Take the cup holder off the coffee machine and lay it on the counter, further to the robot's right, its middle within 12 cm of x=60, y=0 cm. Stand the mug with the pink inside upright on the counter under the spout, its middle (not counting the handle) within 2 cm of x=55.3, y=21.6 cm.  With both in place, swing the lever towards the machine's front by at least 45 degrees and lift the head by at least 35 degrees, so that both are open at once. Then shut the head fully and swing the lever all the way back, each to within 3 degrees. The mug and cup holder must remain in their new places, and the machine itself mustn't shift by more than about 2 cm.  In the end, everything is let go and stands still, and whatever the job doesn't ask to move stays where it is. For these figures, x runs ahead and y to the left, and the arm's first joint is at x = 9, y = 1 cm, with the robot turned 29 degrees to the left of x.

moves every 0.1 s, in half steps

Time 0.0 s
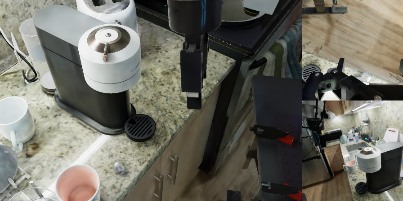C550 R517598332511595471477474406088e627505344

R493528512506510502500
R484554523510518503500
R478578534515526504500
R483564530513522503500
R482568532515524504500
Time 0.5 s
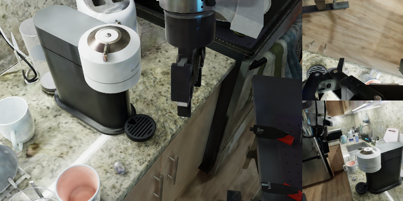C550 R515607336507596474468477408088e624505344

R480570535518526507500
R476580540521530506500
R483562530517522504500
R482564532517522504500
R478568537518526507500
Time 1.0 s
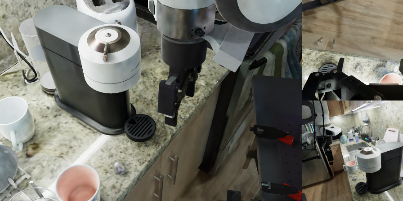C550 R512618340501598481456483412088e620505344

R475580541521530506500
R482562532515522504500
R481566531515522504500
R477568535516526505500
R473580540521530506500
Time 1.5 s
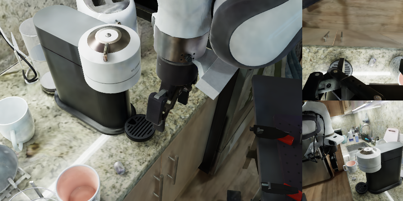C550 R508632347495599491442490419088e612505344

R481562531515522504500
R479566529515522504500
R475570531515526507500
R473580537517530508500
R480564525513522506500
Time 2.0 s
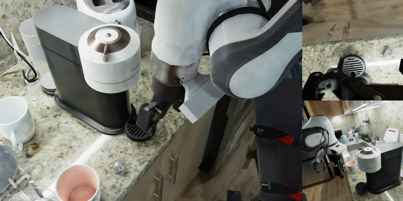C550 R505645353492600502430496429088e600507346

R477568525512522504500
R473570527513524506500
R469574532515528507500
R470562527511522506500
R469556526508520506500
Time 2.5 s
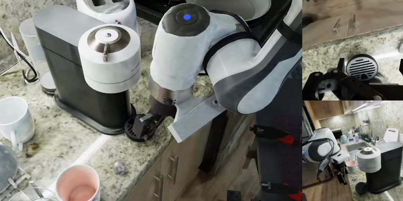C550 R503658358490599511421499439088e589510349

R468548521508518506500
R468542518509516505500
R472538513509514505500
R473532512506512505500
R474526510506510505500
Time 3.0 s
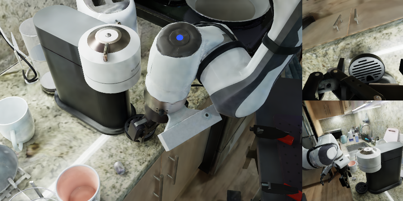C550 R501665361490598516415500447088e580514351

R477522510506508505500
R477520510506506505500
R478518508505506504500
R480518509505506504500
R482512506505504504500
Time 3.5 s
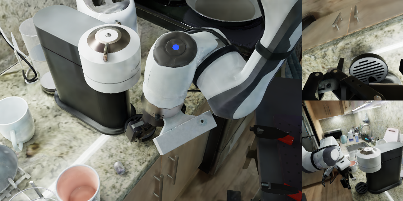C550 R500668363490598519413501450088e577516350

R483508505
R483504502
R486502502
R486500502
R486500502
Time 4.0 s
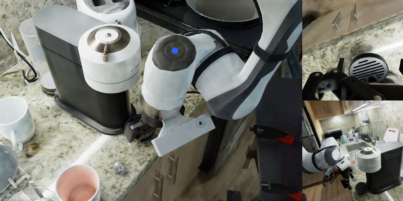C550 R499669363490597520413501451088e575517350

R489500501
R492500501
hold
hold
hold
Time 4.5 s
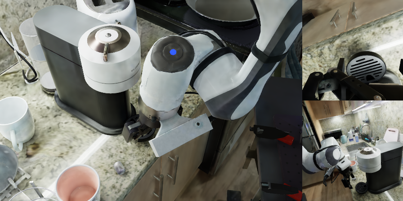C550 R497669363489597521413500451088e574518350

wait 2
R497528507
R492552517
R488570521
R489560517
R485556516
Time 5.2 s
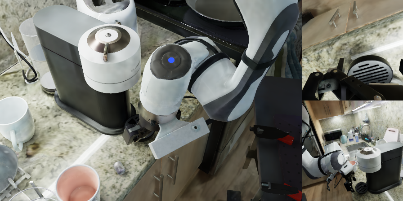C550 R497677366489597521413500451088e568522350

R483546515
R482540516500502500500
R483534515
R486530512
R489520507
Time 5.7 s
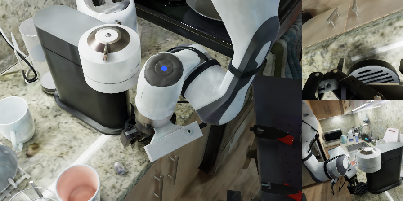C550 R495683369489597521413501451088e562527351

R491512508
R490506512
R489502514
R488502518
R491504518
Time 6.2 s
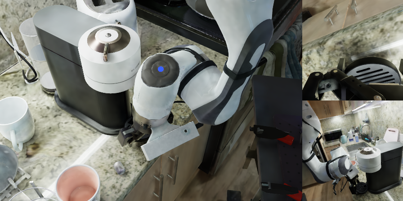C550 R493685370489597521412501452088e561529351

R494504513
R497502510
R498502506
R499500504
R499500504
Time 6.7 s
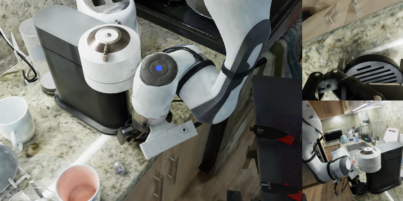C550 R493685372489597521412501452088e560529352

hold
hold
hold
R501500496
R501500496
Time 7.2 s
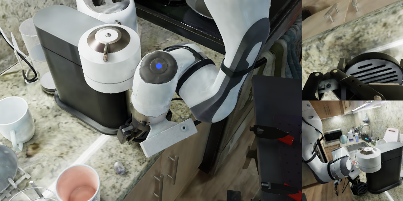C550 R492685372489597521413501451088e560530353

hold
hold
hold
R500500497500500500460
R500500497500500500460
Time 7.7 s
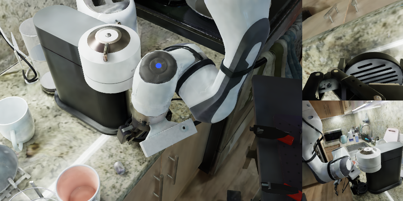C550 R493685372489597521412500452087e560530353

R500500497500500500460
R500500497500500500460
R500500497500500500460
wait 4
R505500494
R510500490
R514500486
R519500482
R525500479
R531500474
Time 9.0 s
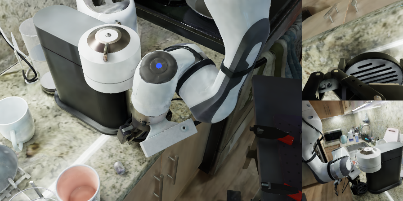C550 R493685372489597521413500452087e560530352

R536500468
R543500463
R558496467
R572492471498504499490
R575478512500510500490
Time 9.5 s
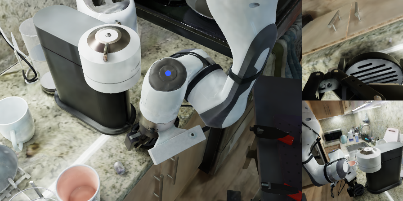C550 R498687368490598520412501452087e560529350

R572464550502514501490
R564458564503516503490
R558460575502516504490
R553462578500516503490
R545468575500514503490
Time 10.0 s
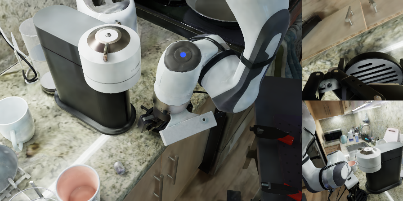C550 R507684381492597521408501461087e564526353

R537472581500512503490
R531476586500512503490
R527480588502510501490
R521484592502510501490
R512486587502510501490
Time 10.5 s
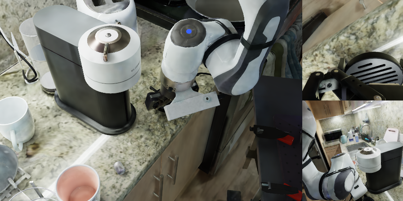C550 R513683397494597522405501468087e567525360

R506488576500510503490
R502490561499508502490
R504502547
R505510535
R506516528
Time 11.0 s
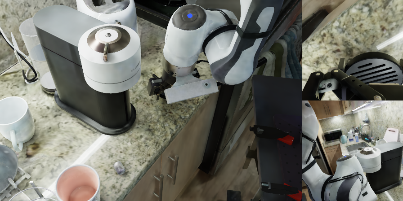C550 R514682407494597522404500472087e568525366

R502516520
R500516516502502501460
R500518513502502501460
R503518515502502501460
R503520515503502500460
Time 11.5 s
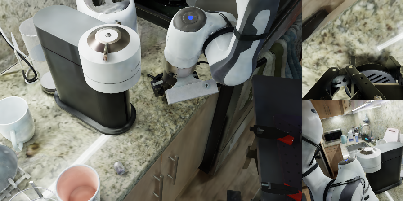C550 R515685409494597521404500472051e566528367

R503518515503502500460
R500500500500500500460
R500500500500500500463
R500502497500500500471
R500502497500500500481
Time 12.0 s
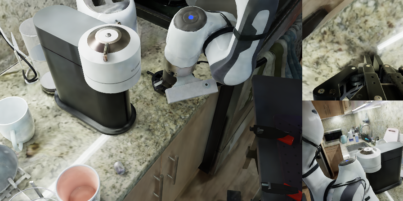C550 R515685410493597522404499472007e566528367

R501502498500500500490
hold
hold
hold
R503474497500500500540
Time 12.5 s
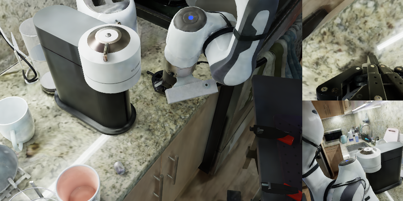C550 R515685410493597521404499472001e566528367

R503446497500500500540
R505418494500500500540
R512396494500500497540
R522382492501502496540
R527378491501502496540
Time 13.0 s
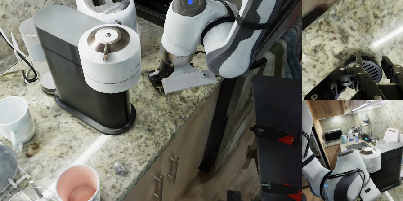C550 R511676410491597521404497472037e573522367

R532406489501500496540
R533438488501500493540
R532466489501500493534
R529484493501500493526
R525490494499502494517
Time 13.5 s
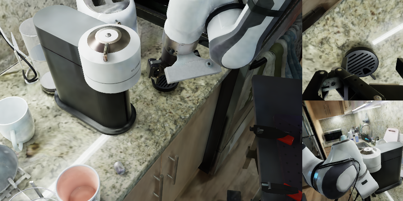C550 R512666409491597521404497472080e582516364

R522490498499502494509
R517486498
R511486499
R506490499
R503496500
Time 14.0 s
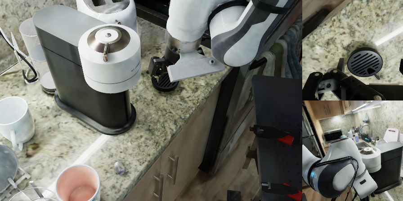C550 R515664408493597521404499472089e584514363

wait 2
R497504500
R497504500
R497504500
R496504502
R496504502
R496504502
R496504502
R501496473500494500500
R507490444500488500500
R514482419500484503500
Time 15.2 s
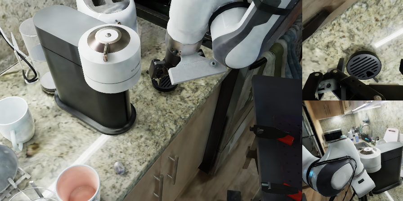C550 R515665405493598520405500470089e585514362

R515476427500486503500
R517468421501486506500
R516462416502486507500
R518462407502484507500
R516466423502488507500
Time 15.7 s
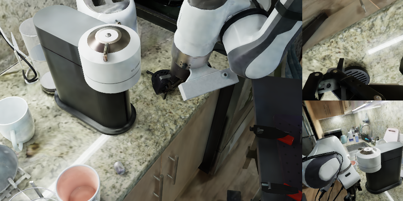C550 R517662392492598519408500461089e590511358

R510468421499488507500
R502468417499486507500
R498468406499484507500
R488470400499482507500
R478472400499484507500
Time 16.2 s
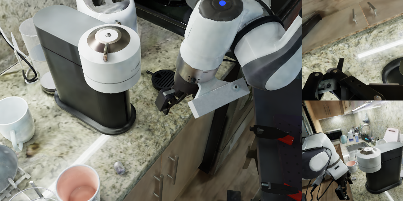C550 R516658375487598517413497450089e596508353

R472474403499486507500
R463478409499486507500
R455482413499486504500
R447482416499486504500
R455486438500492503500
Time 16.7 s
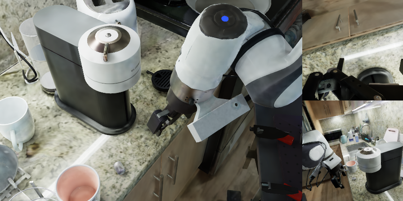C550 R510655359482597514419494441089e596508349

R449490442500490503500
R445494438500488503500
R437496429499486502500
R445500441500490500500
R438502443500488500500
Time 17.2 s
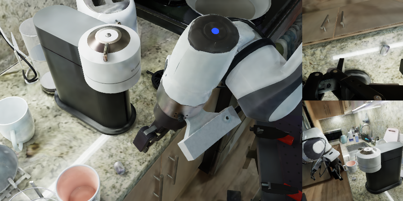C550 R501653346479597512425492435089e593509347

R429504445500486500500
R419504441500484500500
R408506449500484500500
R400510456500484500500
R398512467500486500500
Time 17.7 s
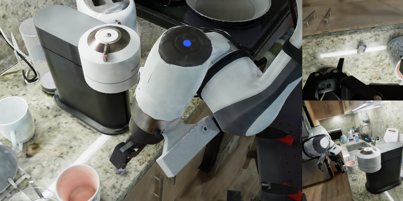C550 R488652337477597509432490428089e585512346

R418514478500490500500
R427516482500490500500
R436514487500492500500
R439510490501492498500
R445508492503494500500
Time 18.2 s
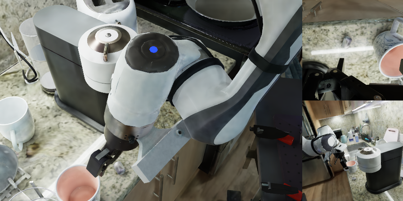C550 R476654335476597507436490424089e577516346

R451506494
R458506495500496500500
R464506494
R468506495500496500500
R468506498
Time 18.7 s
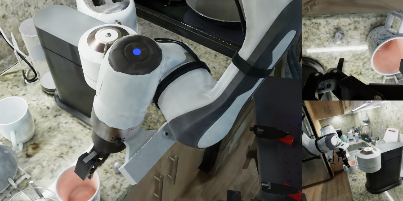C550 R471654334475597506438489422089e573518346

R470506499503496500500
R474504500
R480504499
R484504500
R487502500
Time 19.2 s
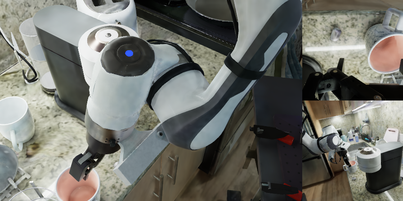C550 R468655333475597506439489421089e571519346

R490502500
R490502500
R493502499
R494502501
hold
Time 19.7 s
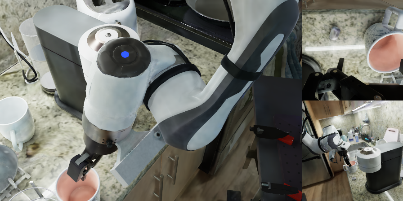C550 R467655333475597507439490421089e571520346

hold
hold
hold
hold
R496518505500500500460
R489538507500500500460
